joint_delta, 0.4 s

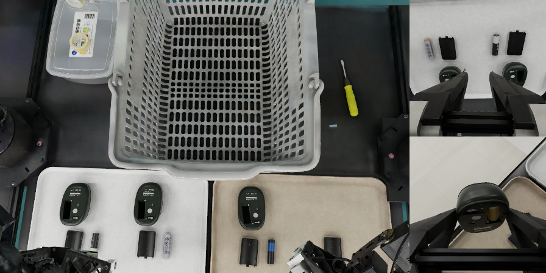R joints 43 -7 44 -2 3 1, -289 -160 133, -52 55 -65, 72 69 1, 57. L joints -43 0 15 0 75 50, -239 207 170, -1 -1 -100, 4 100 -1, 25. Camera -163 -14 797, 24 4 -97, 5 -100 -3

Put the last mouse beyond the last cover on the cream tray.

R501649662518023481460 L500500500500500500501
